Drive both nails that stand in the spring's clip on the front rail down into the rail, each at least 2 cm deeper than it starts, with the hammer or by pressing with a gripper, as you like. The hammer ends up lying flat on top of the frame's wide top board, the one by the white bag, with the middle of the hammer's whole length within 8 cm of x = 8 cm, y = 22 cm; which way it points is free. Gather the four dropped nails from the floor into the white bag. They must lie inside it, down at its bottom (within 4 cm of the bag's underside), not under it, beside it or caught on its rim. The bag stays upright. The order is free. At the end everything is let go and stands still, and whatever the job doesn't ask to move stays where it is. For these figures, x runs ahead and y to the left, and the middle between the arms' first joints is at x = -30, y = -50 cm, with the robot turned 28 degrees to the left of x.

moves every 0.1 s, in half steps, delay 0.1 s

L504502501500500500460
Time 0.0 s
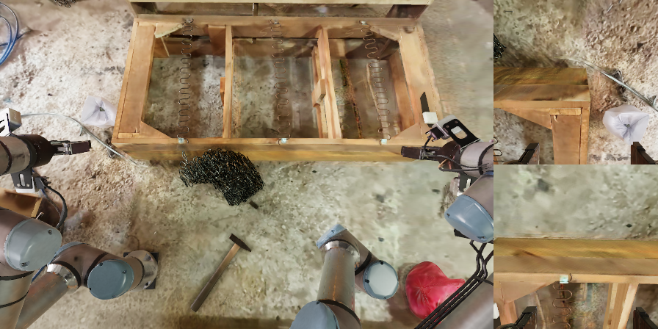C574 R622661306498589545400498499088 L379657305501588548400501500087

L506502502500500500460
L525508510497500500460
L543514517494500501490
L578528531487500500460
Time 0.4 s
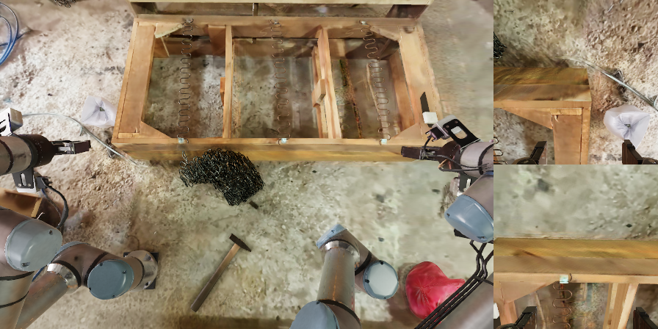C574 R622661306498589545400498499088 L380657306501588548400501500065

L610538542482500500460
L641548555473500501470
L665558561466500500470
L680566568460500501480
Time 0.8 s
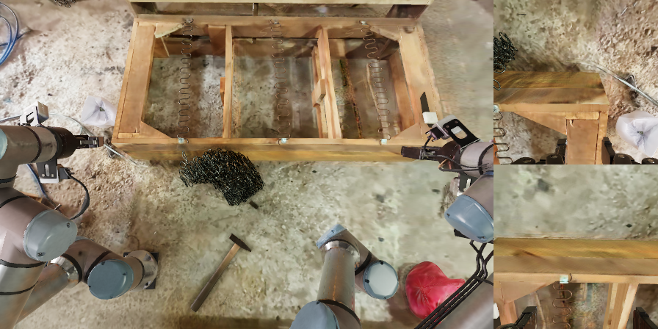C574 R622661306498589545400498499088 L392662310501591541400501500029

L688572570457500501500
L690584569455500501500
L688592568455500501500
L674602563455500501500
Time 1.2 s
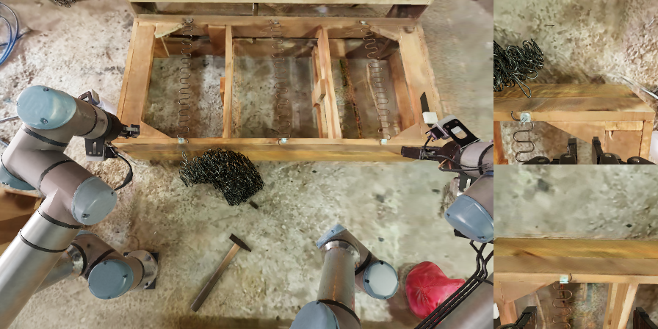C574 R622661306498589545400498499088 L413670319501597524400501500017

L660610557457500501500
L628602546465500502500
L600594536470500501500
L568570525480500502500
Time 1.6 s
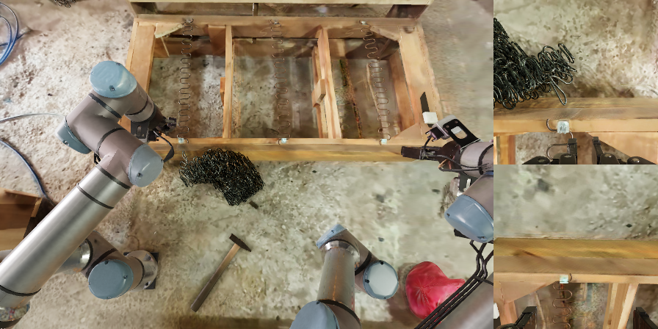C574 R622661306498589545400498499088 L432683326500600507400500500017

L544548516487500500500
L526528509493500499500
L516514506
L509506505
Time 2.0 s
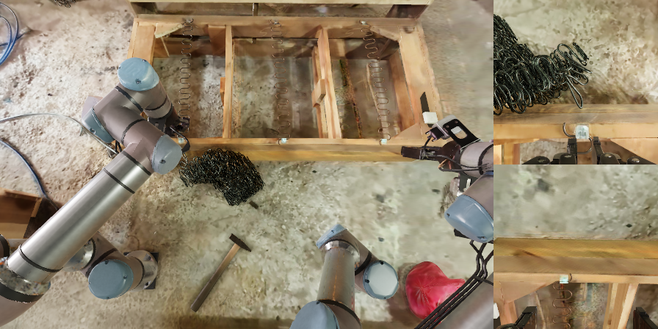C574 R622661306498589545400498499088 L439690328500600500400500500017

L506502502
hold
hold
hold
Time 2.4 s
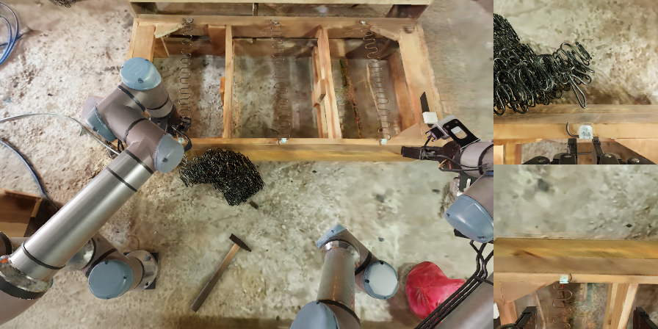C574 R622661306498589545400498499088 L440690328500600500400500500017

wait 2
L497504500
L497508500
L496528502
L493550502502498501500
L493562502
L496568502
L496560502
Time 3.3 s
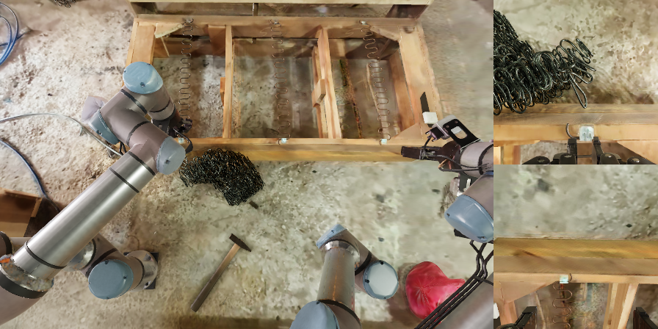C574 R622661306498589545400498499088 L440694329500600500400500500017

L497552500
L497542500
L497536500
L497534497
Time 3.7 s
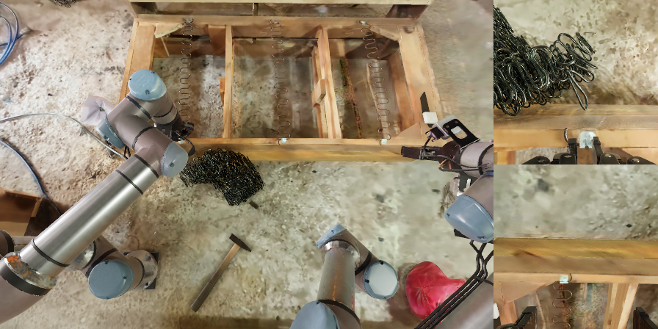C574 R622661306498589545400498499088 L440700329500600501400500500017

L497534497
L497536497
L497534497
L497530497
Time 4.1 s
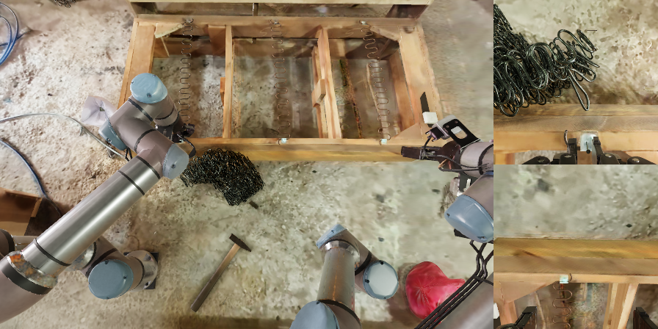C574 R622661306498589545400498499088 L440703329500600501400500500017

L495526496
L495522496
L495518496
L495514496
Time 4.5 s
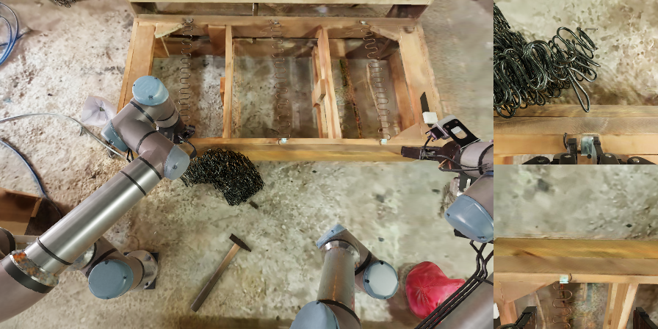C574 R622661306498589545400498499088 L440706329500600501400500499017

L497512497
L497510497
L495510496
L495510496
L495510496
L495510496
L495508496
L495508496
L495508496
L495508496
L495508496
L495508496
L495504496
L495500496
L495480496
L495460496
